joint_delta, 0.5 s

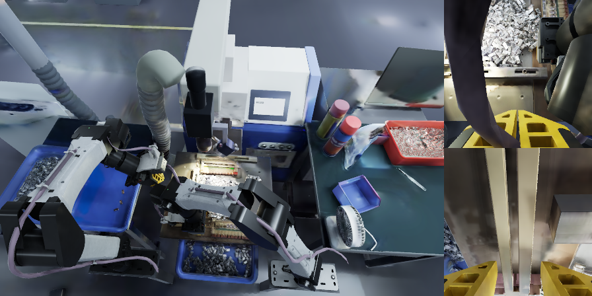R joints 69 125 92 -70 4 -20, 134 51 68, -2 -22 -98, 100 0 -2, 33. L joints 2 80 63 -77 43 93, 219 180 215, -2 -67 -74, -100 -2 4, 0. Camera -85 -30 872, 55 3 -84, 7 -100 1

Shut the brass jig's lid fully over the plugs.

R508504494507505509501 L472522530524533472500
